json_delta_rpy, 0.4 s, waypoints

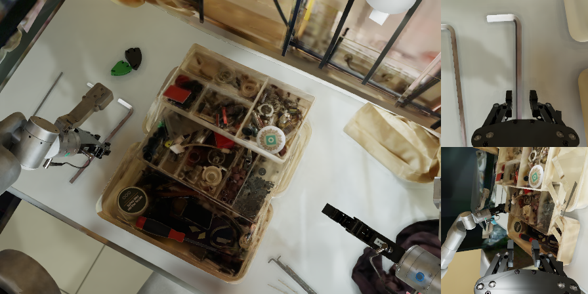R 379 -26 311, 9 87 -48, 21 -49 -85, 25. L 269 480 40, 38 -1 -92, 0 -100 1, 24. Camera 157 48 1135, 24 17 -96, 60 -80 0

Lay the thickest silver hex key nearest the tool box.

{"right": {"position": {"x": 0.7, "y": -0.6, "z": 1.1}, "rotation": {"roll": 0.1, "pitch": -0.1, "yaw": 0.1}, "grip": 0.37}, "left": {"position": {"x": -14.9, "y": 3.9, "z": 77.0}, "rotation": {"roll": 0.5, "pitch": -5.8, "yaw": -0.4}, "grip": 0.36}}
